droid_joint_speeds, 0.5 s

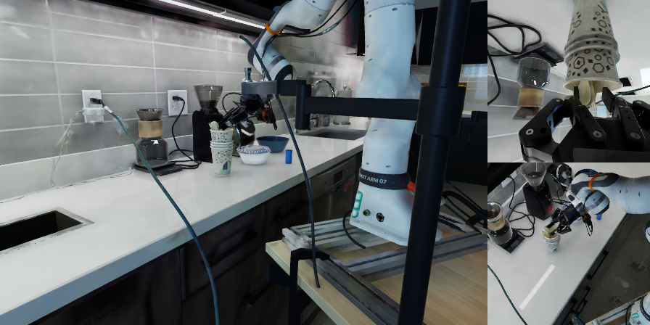R joints 26 7 -14 -130 74 124 -127, 514 272 189, 4 81 -59, -100 5 -1, 42. Camera -613 651 330, 90 -37 -23, -38 -92 0

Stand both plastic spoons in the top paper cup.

[-0.16, -0.28, -0.06, 0.00, -0.32, -0.21, 0.23, 0.04]
